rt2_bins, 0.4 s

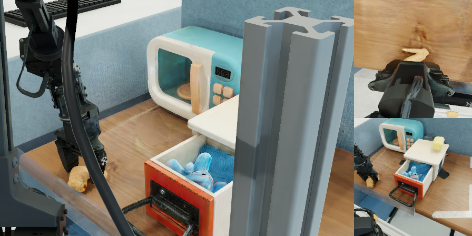R 191 186 19, 0 0 -100, 20 -98 0, 42. Camera -95 -305 403, 62 62 -47, 71 -71 0

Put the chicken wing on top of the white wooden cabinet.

0 132 130 148 130 127 128 255
